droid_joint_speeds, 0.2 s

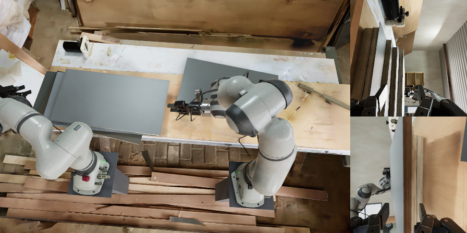R joints 59 23 -24 -147 128 105 -76, 326 21 98, 7 96 -26, -1 -26 -96, 52. L joints 60 79 25 -52 -79 45 52, 374 840 98, 45 -89 5, -2 5 100, 53. Camera -193 -21 1274, 37 1 -93, 7 -100 2

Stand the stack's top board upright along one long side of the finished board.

[0.00, 0.00, 0.00, 0.00, 0.00, 0.01, 0.01, 0.40, 0.01, 0.13, -0.01, 0.08, 0.01, 0.05, 0.04, 0.40]
